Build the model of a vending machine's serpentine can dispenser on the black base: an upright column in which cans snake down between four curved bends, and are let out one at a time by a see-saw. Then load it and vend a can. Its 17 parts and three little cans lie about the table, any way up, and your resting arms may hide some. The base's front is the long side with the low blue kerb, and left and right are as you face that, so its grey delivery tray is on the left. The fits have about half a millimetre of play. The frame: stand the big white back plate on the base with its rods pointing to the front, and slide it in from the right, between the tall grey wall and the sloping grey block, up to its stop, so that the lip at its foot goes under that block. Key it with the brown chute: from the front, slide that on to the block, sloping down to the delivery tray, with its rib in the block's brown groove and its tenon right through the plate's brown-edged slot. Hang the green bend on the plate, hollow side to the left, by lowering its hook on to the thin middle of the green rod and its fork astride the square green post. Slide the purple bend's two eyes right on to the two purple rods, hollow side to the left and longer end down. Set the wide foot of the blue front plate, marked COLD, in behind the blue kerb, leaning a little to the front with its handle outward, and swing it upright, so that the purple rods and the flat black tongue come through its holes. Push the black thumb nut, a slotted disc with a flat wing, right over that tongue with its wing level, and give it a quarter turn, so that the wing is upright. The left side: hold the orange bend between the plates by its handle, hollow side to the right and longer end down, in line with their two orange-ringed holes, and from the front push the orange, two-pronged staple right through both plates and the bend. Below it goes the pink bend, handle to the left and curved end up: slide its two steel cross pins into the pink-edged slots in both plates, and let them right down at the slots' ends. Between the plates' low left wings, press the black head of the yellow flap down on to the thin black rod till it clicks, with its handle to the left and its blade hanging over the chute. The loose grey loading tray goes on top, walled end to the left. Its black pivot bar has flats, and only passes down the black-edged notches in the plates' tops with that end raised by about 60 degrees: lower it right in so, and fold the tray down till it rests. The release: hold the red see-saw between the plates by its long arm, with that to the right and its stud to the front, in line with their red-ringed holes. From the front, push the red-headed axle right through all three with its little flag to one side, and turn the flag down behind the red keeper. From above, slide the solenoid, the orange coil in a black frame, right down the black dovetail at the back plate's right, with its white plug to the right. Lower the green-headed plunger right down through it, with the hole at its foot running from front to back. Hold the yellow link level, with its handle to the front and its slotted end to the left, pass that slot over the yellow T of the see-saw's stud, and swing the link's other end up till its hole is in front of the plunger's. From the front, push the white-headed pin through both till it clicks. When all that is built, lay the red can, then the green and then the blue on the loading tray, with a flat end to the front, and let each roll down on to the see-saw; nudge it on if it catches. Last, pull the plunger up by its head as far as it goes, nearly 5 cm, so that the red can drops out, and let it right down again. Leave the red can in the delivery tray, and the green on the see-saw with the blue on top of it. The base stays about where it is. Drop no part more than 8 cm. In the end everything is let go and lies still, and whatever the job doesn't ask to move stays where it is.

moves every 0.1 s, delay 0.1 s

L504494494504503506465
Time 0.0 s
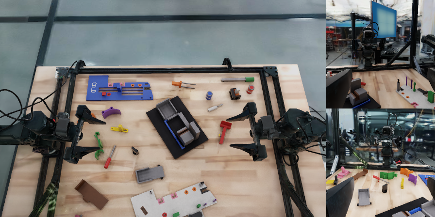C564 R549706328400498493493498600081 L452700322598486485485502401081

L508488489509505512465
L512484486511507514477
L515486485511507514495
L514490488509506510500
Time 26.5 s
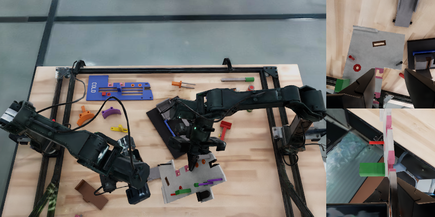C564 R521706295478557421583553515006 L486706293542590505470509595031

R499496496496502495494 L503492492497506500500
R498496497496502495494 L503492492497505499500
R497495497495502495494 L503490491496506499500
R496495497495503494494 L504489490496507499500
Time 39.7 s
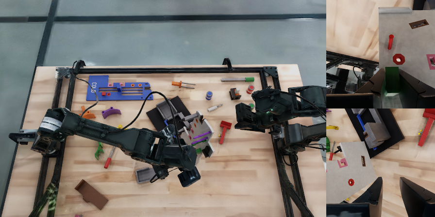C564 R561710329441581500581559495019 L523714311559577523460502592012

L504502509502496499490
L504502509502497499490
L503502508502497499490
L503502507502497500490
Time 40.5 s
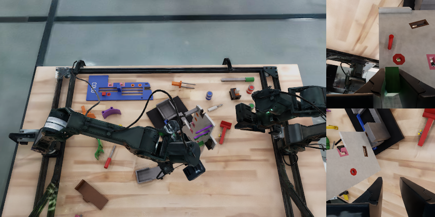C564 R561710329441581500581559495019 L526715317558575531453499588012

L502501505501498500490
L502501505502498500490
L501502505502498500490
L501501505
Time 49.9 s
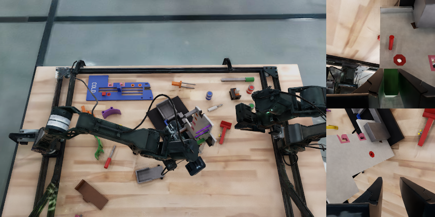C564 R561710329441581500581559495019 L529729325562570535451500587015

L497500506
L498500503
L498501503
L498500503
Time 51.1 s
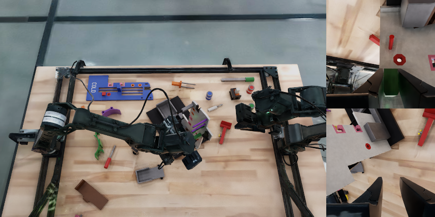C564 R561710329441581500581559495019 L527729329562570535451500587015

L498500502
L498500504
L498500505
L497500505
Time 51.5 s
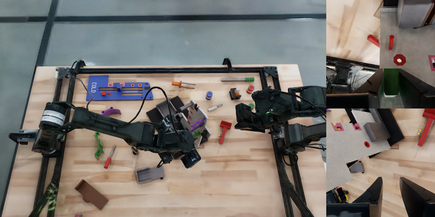C564 R561710329441581500581559495019 L526729331562570535451500587015

L498500502
L498500503
L498500503
L497499504
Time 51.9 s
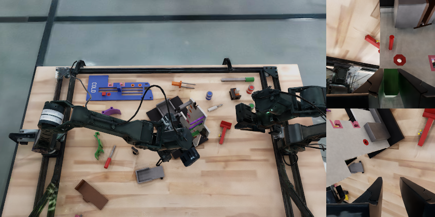C564 R561710329441581500581559495019 L525729332562570535451500587015

L498500505
L498500503
L498500503
L498500503
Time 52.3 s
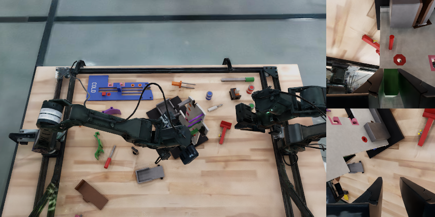C564 R561710329441581500581559495019 L524729333562570535451500587015

L498500504
L498499505
L498499503
L498500503
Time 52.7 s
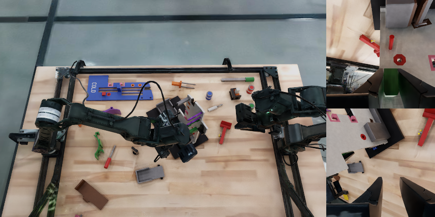C564 R561710329441581500581559495019 L523729335562570535451500587015

L498500503
L498500503
L498500504
L497500504
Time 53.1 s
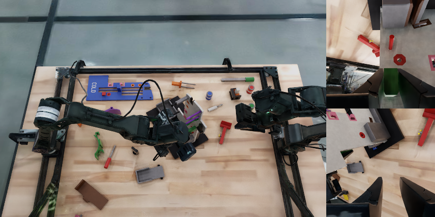C564 R561710329441581500581559495019 L523729336562570535451500587015

L497500504
L499500502
hold
hold
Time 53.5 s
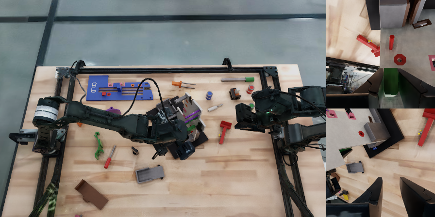C564 R561710329441581500581559495019 L522729337562570534452500588015

hold
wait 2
L500500501501500501514
L500500502501500501514
L500499500500500500508
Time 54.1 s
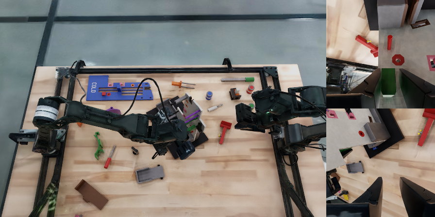C564 R561710329441581500581559495019 L522729338562570535451499587023

L501499498
hold
hold
L494495497
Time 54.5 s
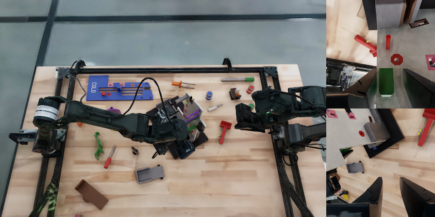C564 R561710329441581500581559495019 L522729338562570535451499587028

L489489494
L487490493
L487493495500500501500
L487494495499500502500
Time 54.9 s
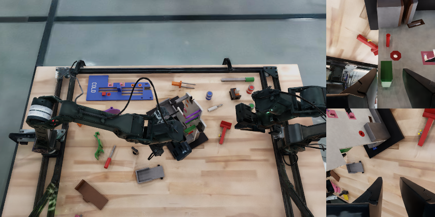C564 R561710329441581500581559495019 L518725335562571535452499588028

L488493494
L491496495499501501500
L492503496499501503500
L490509498498501505500
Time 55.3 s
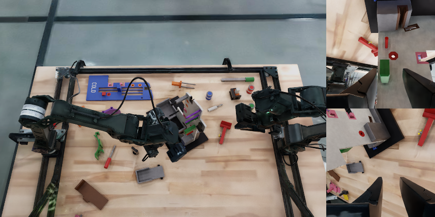C564 R561710329441581500581559495019 L514723334561572534452499588028

L488510497497501506500
L489510497496502505500
L489510497497502505500
L489511497497502505500
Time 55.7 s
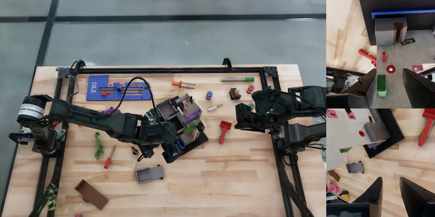C564 R561710329441581500581559495019 L510727332556578530454499589028

L492507497498501504500
L492506497498501504500
L490507497497501504500
L488509497497501505500
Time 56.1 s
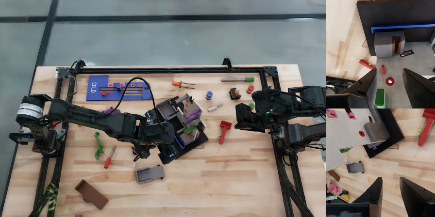C564 R561710329441581500581559495019 L506730331551582526455499589028

L488510497497501505500
L488510497496501505500
L488509497497501505500
L491506497498501504500
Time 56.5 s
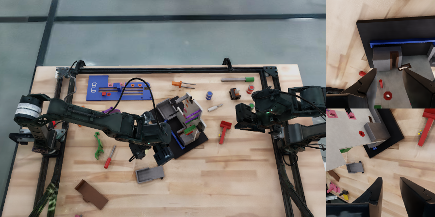C564 R561710329441581500581559495019 L501734330546586522456501590028

L491506497497501504500
L489507497497501505500
L487509497497501505500
L487508496496500505500
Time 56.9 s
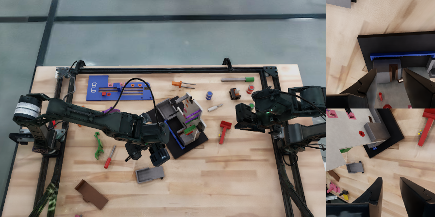C564 R561710329441581500581559495019 L496737329541590518457501590028

L487508496496500505500
L487508497496501505500
L491506498498501504500
L491505498498500504500
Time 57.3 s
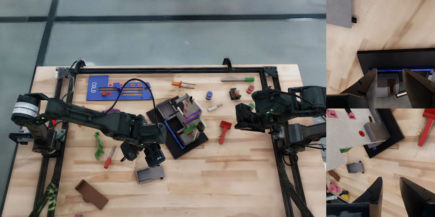C564 R561710329441581500581559495019 L491740327535593513457503590028

L489505497497500504500
L487507496496500505500
L486507496496500505500
L486507497496500505500
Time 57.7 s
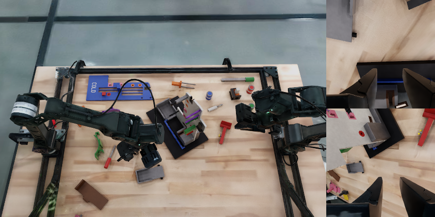C564 R561710329441581500581559495019 L487742326529595510457504590028

L486507497496500505500
L491505498498500504500
L491504498498500504500
L489505497497500504500
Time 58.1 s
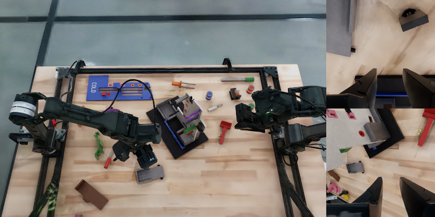C564 R561710329441581500581559495019 L482745325524597506457505590028

L486506497496500505500
L486505497496500505500
L486505496496500506500
L486506496496499505500
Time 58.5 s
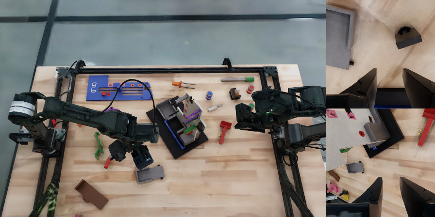C564 R561710329441581500581559495019 L477747324517599501456507590028

L486505496496499505500
L486505497496499505500
L486504496496499505500
L485504496495499505500
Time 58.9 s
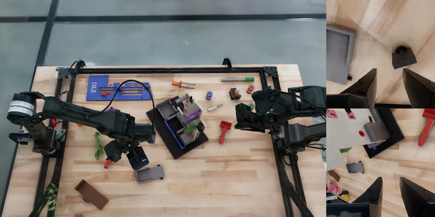C564 R561710329441581500581559495019 L471749322510599496455508589028

L485504496495499506500
L487504497496499505500
L488503497497499505500
L486503496496499505500
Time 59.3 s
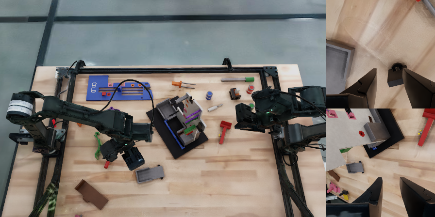C564 R561710329441581500581559495019 L466750320503599490453511587028

L485503495495499505500
L484503496495499506500
L486503496496499506500
L489502497497499504500
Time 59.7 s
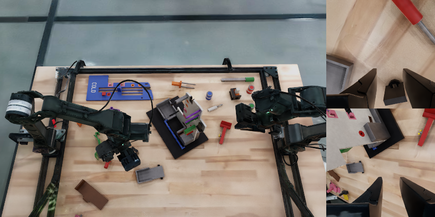C564 R561710329441581500581559495019 L460751319497599484451512586028

L488502496496499504500
L487501496495498505500
L485501496495498506500
L485501495496498506500
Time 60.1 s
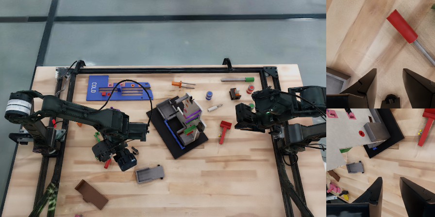C564 R561710329441581500581559495019 L455752317491597478448514584028

L485502495496498506500
L490501497497498504500
L490500496496498504500
L487499495495498505500
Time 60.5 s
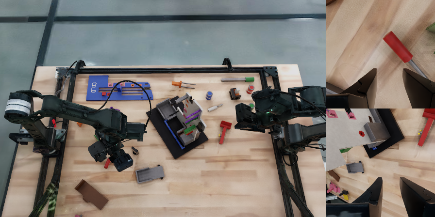C564 R561710329441581500581559495019 L450752315485595473445515582028

L485499495495498506500
L485500495495498506500
L487500495496498505500
L487499495495497505500
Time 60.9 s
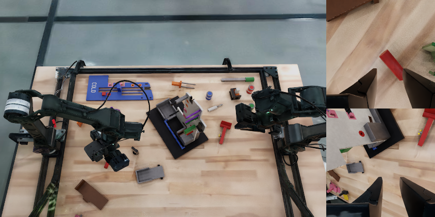C564 R561710329441581500581559495019 L444752313479592466441516579028

L486498495495497506500
L485498494494496507500
L486498494495497506500
L489498495496498504500
